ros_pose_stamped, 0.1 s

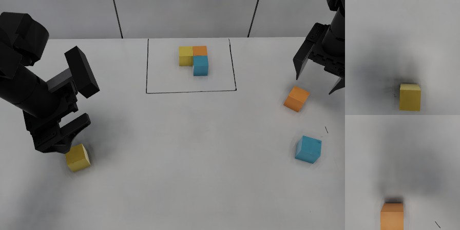R 413 -301 91, 21 -18 -96, -61 -79 2, 74. L 272 256 108, 16 -27 -95, -90 -43 -3, 74. Camera -4 15 571, 57 2 -82, 0 -100 -3
right_pose: {position: {x: 0.4130, y: -0.3008, z: 0.0911}, orientation: {x: 0.938, y: -0.317, z: 0.129, w: 0.052}}
right_gripper: {position: 0.0740}
left_pose: {position: {x: 0.2724, y: 0.2557, z: 0.1076}, orientation: {x: 0.834, y: -0.529, z: 0.139, w: 0.071}}
left_gripper: {position: 0.0737}

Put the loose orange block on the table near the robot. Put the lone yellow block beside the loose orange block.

left_pose: {position: {x: 0.2621, y: 0.2547, z: 0.0956}, orientation: {x: 0.833, y: -0.534, z: 0.117, w: 0.081}}
